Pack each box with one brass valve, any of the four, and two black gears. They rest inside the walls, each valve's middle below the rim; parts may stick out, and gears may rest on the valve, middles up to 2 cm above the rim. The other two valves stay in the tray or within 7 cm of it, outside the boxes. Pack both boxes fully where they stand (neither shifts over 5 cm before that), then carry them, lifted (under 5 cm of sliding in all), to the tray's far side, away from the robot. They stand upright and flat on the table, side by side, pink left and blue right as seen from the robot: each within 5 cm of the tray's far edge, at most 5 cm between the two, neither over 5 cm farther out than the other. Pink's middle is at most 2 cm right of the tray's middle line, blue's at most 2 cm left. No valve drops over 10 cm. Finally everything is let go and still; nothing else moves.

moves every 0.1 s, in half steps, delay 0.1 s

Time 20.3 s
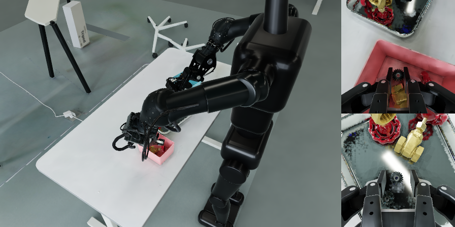C545 R492742482458590486534501406034e556641520 L474735437516585551596500470021e488629382

R504504500499502497473 L499502504500500500506
R504504501499500497481 L499500504
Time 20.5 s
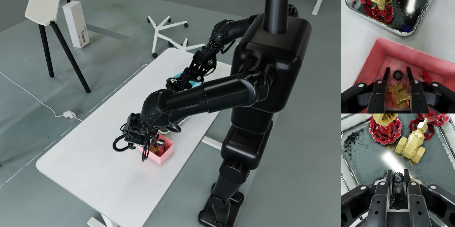C545 R491742481458590486534501406020e557643520 L474736437516585551596500471029e488630382

R504504501501500498481 L499498504
R504504501501500498481 L497498503
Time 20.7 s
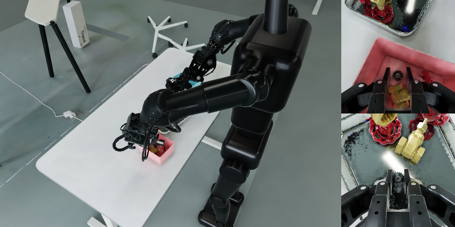C545 R491742481458590486534501406020e557643520 L474736437516585551596500470029e488630382

R506504502 L497498503
R506504502 L497498503
R506504502
R506504502
R506478502 L499476502
R506452502 L500454500
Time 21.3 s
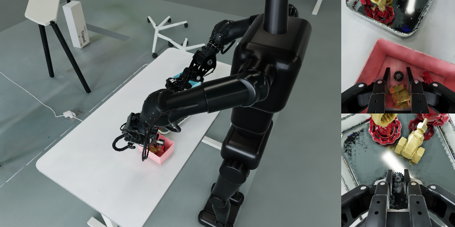C545 R492742482459590486534501406020e557642520 L474735438516585551596500471029e488629382

R502432516500498500490 L499436502
R511434532501496496490 L502430505
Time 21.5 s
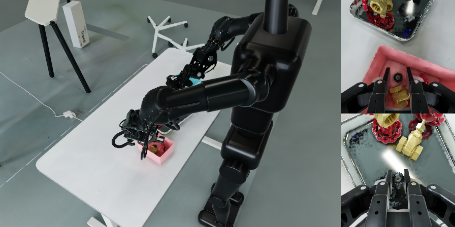C545 R493737482460590486534501406020e557639523 L474730438516584551596499471029e488625381

R527448568505496491490 L513442522497490503512
R539460593506494490490e534452561 L523458535493482502512
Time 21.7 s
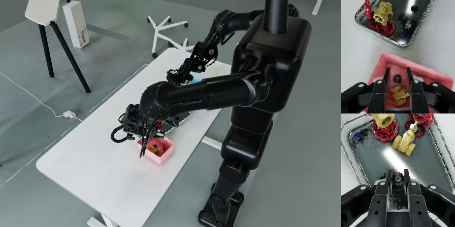C545 R496730487463592486536500407020e559632529 L475723440513585550597500474032e488618379

R549466611508492486490e544450564 L545480556490474498508
R552464615508494484490 L551494572487468499500
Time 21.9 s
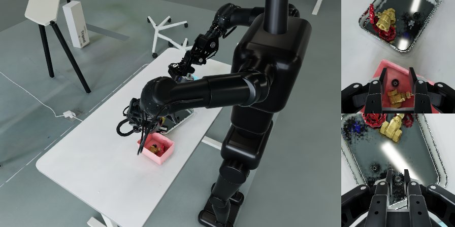C545 R500728495467594487539501408020e562629534 L477721443510587549598499481039e488615379

R552466619508494484490 L571506583486468499500
R554470620508492484490 L573512589485466501500
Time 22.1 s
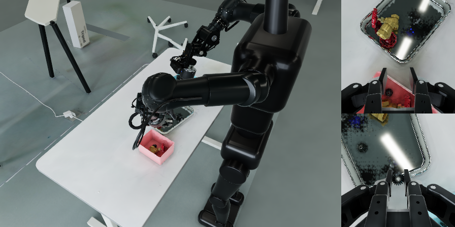C545 R506725507474596489541501409020e566623539 L482721451503589545600499495039e487615383

R556478621508494484490 L577516590484466498500
R553484622510494485490 L578520586484468496500
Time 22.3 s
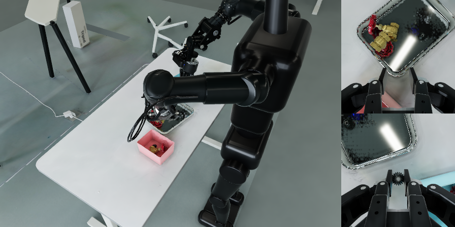C545 R513723518480598491545500411020e569619542 L488722460497592540600499510039e487617390

R550494610508494486490 L571518577488472498500
R542500596507496488490 L562516567487474499500
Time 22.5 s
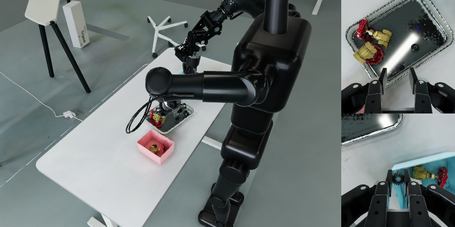C545 R518722530486599493547500412020e572616544 L495723468493594535598499522039e487621400

R529504569505496491490 L545512550490482498500
R518502548504498495490 L533508536494488500500e519502561
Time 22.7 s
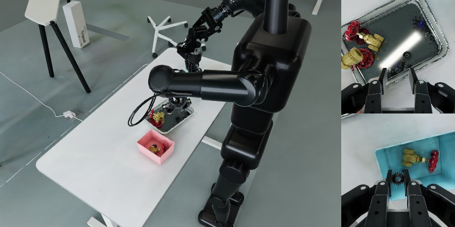C545 R523722538491599495549500413020e573614545 L500725474490595530595500531039e489625408

R507500522 L513506516497494501500e511492537
R499498508 L502500507
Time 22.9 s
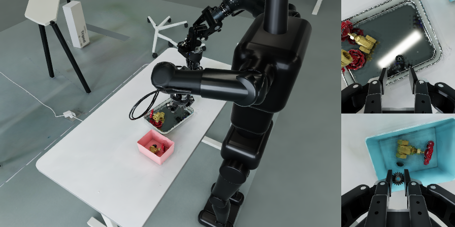C545 R525723542493600496549500413020e574614545 L503725477490596528594500535039e491625413

hold
hold
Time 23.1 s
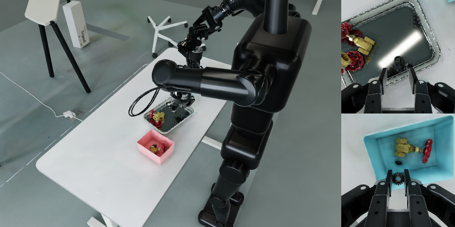C545 R525723543493600497549501413020e574614545 L503725477490596528594500534039e491624414

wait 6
L498520506
L496540511
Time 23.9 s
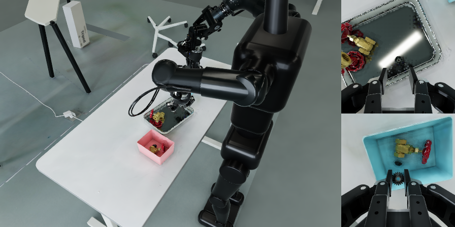C545 R524723543492600496549501413020e574614545 L502726478489595528594501534039e491625414

R500518500 L499558513
R500534500 L501564515
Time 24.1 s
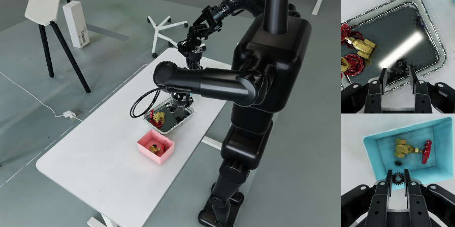C545 R524723543492600496549501413020e573615545 L501730479489595528594501534039e492628416

R505542498 L501554513
R504540500 L505542510
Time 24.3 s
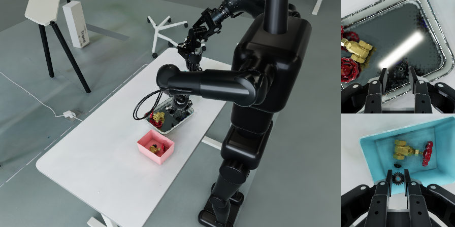C545 R524726543492600496549501413020e573617545 L501736481489595528594501534039e494632418

R503536499 L504526506
R503532499 L506518502
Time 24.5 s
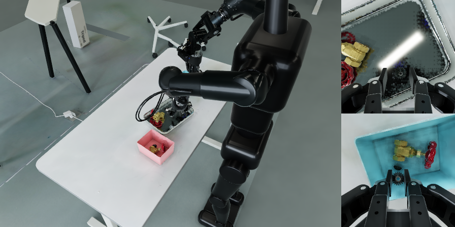C545 R524730543492600496549501413020e572620544 L500739482489595528594501534039e495635419

R503526499 L504514501
R504522500 L504512500
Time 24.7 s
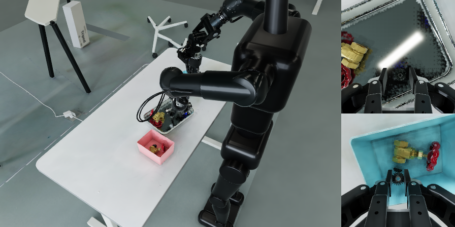C545 R524733543492600497549501413020e571622543 L500741483489595528594501534039e496636420

R503514497498500499514 L505508498498500499461
R503508499498500499509 L505506498498500499461
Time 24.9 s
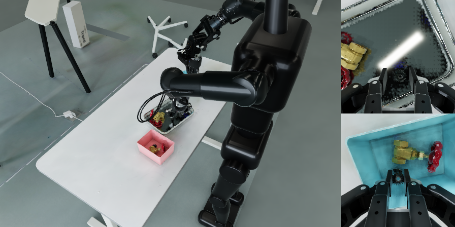C545 R524735543492600496549500413021e571624543 L500741483489595528594501534027e496636420

R502504501500500500507 L505506498498500499473
L503506497499500497480e500510494
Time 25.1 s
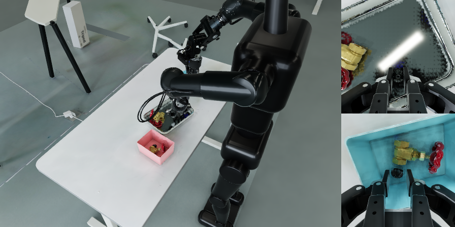C545 R524735543492600496549500413029e571624543 L500741483489595528594501534020e496637420

R503502497 L504504495499500497480e498510493
R503502497 L505504493499498497480
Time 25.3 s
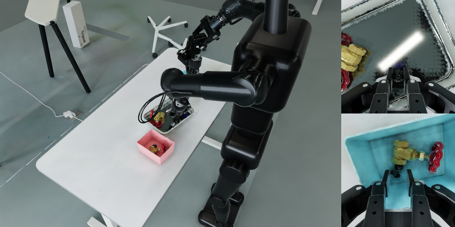C545 R524735543492600496550501413029e571624543 L500741483489595528594501534020e496637420

L505506493
L507506494
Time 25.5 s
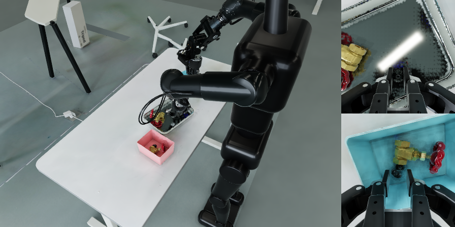C545 R524735543492600496550500413029e571624543 L500741483489595528594501535020e496637420

L507504494
L507504494
R500472500 L506478496
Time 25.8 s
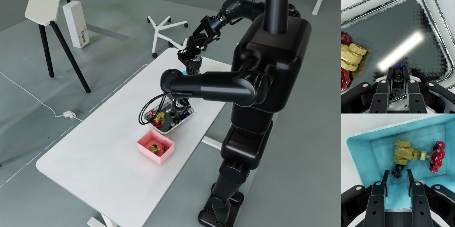C545 R524735543492600496550500413029e571623543 L500741483489595528594501535020e496637419

R500444500 L504452495
R496434505501502503500 L485432488501496503490
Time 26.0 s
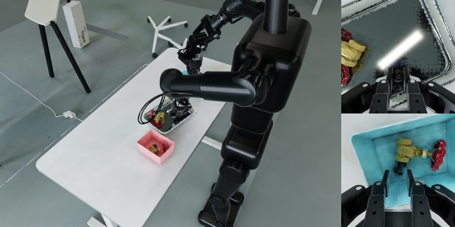C545 R525732542493600496550500413029e572621544 L501739482490596527594500535020e495636419

R497440507501504503500 L472430472503490503490
R500464506500520511500 L452438442506478502490
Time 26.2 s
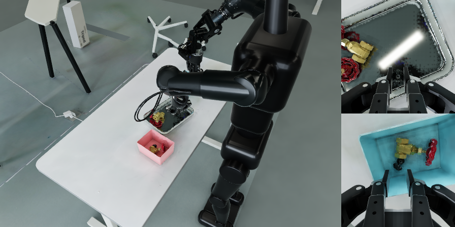C545 R525725543492600496548500412029e574616546 L499731479488595527593501538020e492630414

R500482506500536517500 L436444421507470505490
R512496509500552522500 L424456404505466504490e476440420
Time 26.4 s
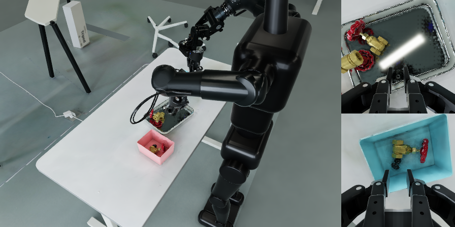C545 R524723543487599497540503408029e577615547 L495727474485595528589501545020e490626409

R513498511501560524500 L423462401507464505490e486436421
R518498509499562525500 L416476396506464507490
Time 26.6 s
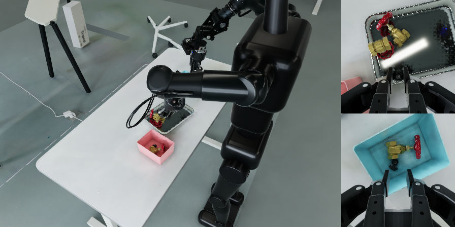C545 R525722545476597503514507401029e585616551 L485722461479594528581501558020e487620398

R516498508498562527500 L421490394507462505490
R517500511499562525500 L430502404505466504490
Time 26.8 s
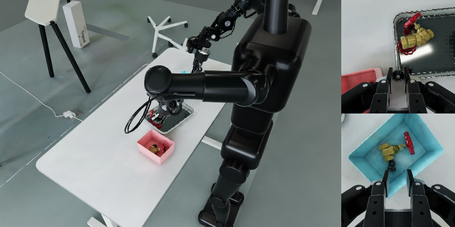C545 R526722546468594509491507401029e591618553 L477721451473592527573501569020e487617390

R517500511499562525500 L440508412506470502490e504484450
R516500508501562526500 L458508438504478501490e504484474
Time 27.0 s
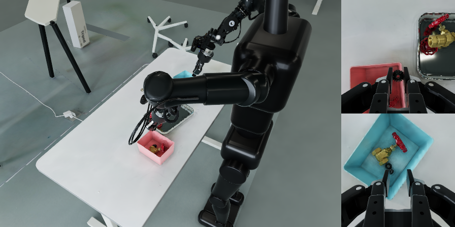C545 R526721548463592515473505404029e594620554 L472721444470592526567501574020e487616385

R517500507499562525500 L467502457501486503490
R516502504498556523500 L484498485502494501490
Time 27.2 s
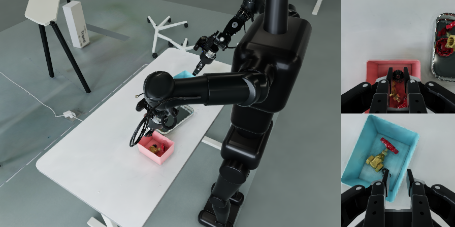C545 R528721550458587527446501416029e596623554 L468722438468591524561500579020e487614382

R512502502498550521500e449488489 L494500493
R503498503502532516500
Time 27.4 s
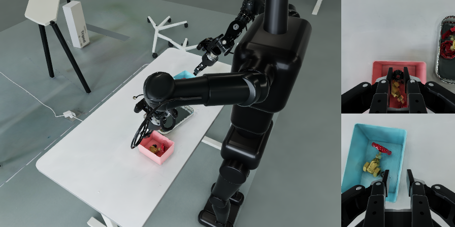C545 R530721551458585533434496425029e595623554 L467722437467591524560501580020e487614382

R496494500502518511500 Le498490516
R501500498500510504500 Le498490516
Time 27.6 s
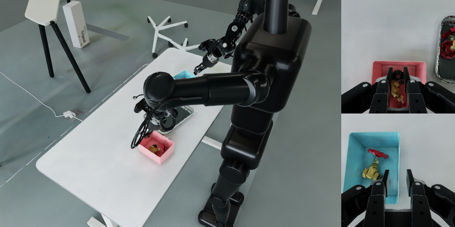C545 R530721551457582538427493432029e591622553 L467722437467591524560500580020e487614382

L498496506
R496498499
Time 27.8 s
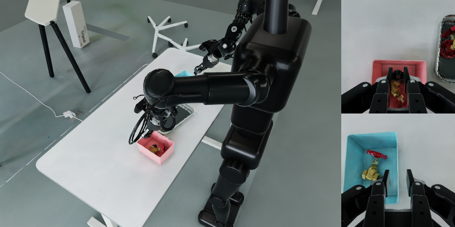C545 R530721551458582539425492435029e590623552 L467722437467591524560500580020e487613383

hold
hold
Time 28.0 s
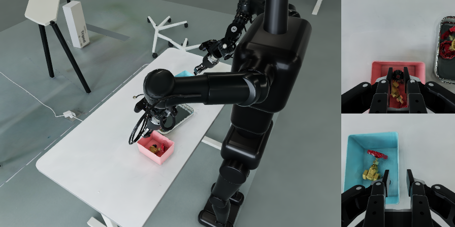C545 R530721551458582539425492435029e589622552 L467722437467591524560500580020e487613383

hold
hold
